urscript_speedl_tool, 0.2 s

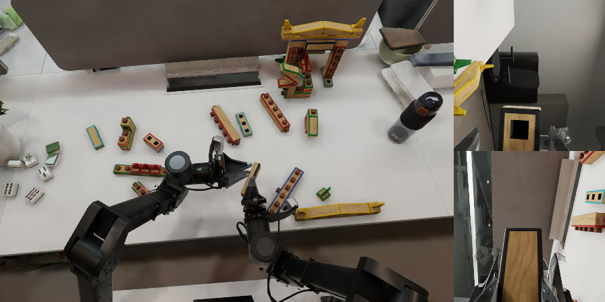R 53 727 274, -8 1 100, 9 100 0, 31. L 42 730 316, 100 0 8, 0 -100 0, 48. Camera 903, -2 89 46, 100 2 0

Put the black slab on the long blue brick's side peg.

speedl(in_tool([0.112, 0.007, -0.044, -0.32, -0.08, -1.18]), a=5) # right
rq_move(200) # right
speedl(in_tool([0.000, 0.000, 0.000, 0.00, 0.00, 0.00]), a=5) # left
rq_move(112) # left
